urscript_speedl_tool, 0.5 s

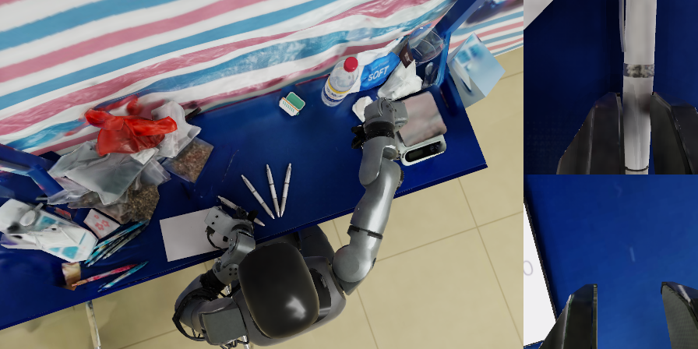R 251 1081 200, -22 95 -21, -96 -25 -9, 24. L -58 1150 31, -8 86 51, 48 -41 77, 11. Camera 1182, 0 99 11, 100 0 0

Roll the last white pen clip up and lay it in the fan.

speedl(in_tool([0.000, 0.000, 0.000, 0.00, 0.00, 0.00]), a=5) # right
rq_move(176) # right
speedl(in_tool([0.001, -0.001, 0.000, 0.00, 0.00, 0.00]), a=5) # left
rq_move(233) # left
